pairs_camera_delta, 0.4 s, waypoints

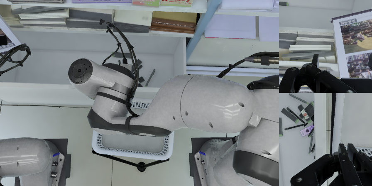R -107 14 1021, 12 20 97, -4 98 -20, 12. L -454 -161 826, -3 -26 97, -100 2 -2, 89. Camera 1453, 3 -23 -97

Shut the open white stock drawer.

R: position x=-111 y=+11 z=+46 rotation rx=+8.6 ry=-8.0 rz=+0.3 grip=-11
